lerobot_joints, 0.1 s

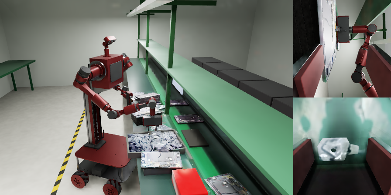R joints 146 -86 -112 -58 22 109 -99, 534 -238 18, 0 1 -100, 89 46 0, 53. L joints -36 -88 132 -132 -80 10 25, 228 95 127, 76 -65 0, -3 -4 100, 41. Camera 1030 -1740 911, -32 88 -34, 94 34 0
{"right_j1.pos": 145.7, "right_j2.pos": -86.5, "right_j3.pos": -112.4, "right_j4.pos": -57.8, "right_j5.pos": 21.7, "right_j6.pos": 109.5, "right_j7.pos": -99.4, "right_grip.pos": 57, "left_j1.pos": -36.5, "left_j2.pos": -88.3, "left_j3.pos": 131.9, "left_j4.pos": -131.6, "left_j5.pos": -79.9, "left_j6.pos": 9.7, "left_j7.pos": 25.0, "left_grip.pos": 44}

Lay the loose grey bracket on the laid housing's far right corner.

{"right_j1.pos": 145.0, "right_j2.pos": -87.2, "right_j3.pos": -110.6, "right_j4.pos": -57.5, "right_j5.pos": 19.5, "right_j6.pos": 109.2, "right_j7.pos": -100.7, "right_grip.pos": 57, "left_j1.pos": -36.5, "left_j2.pos": -88.3, "left_j3.pos": 131.9, "left_j4.pos": -131.6, "left_j5.pos": -79.9, "left_j6.pos": 9.7, "left_j7.pos": 25.0, "left_grip.pos": 45}
